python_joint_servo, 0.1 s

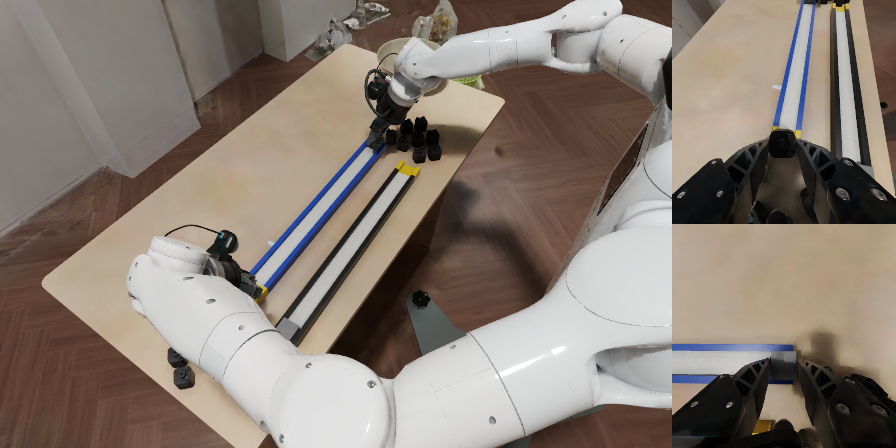R joints -17 -44 -4 -68 110 44 -26, 571 -284 40, 37 3 -93, 7 -100 0, 33. L joints 30 -40 -21 -59 -22 10 -66, 521 264 87, 16 -51 -85, -97 -25 -4, 31. Camera 117 498 799, 37 -50 -78, -80 -60 0
right.servo_j([-0.297, -0.770, -0.076, -1.184, 1.915, 0.765, -0.451])
right.gripper.move(0.033)
left.servo_j([0.517, -0.694, -0.367, -1.038, -0.385, 0.182, -1.151])
left.gripper.move(0.031)

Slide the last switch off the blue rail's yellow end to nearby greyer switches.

right.gripper.move(0.019)
left.servo_j([0.594, -0.590, -0.405, -1.198, -0.455, 0.340, -1.015])
left.gripper.move(0.000)
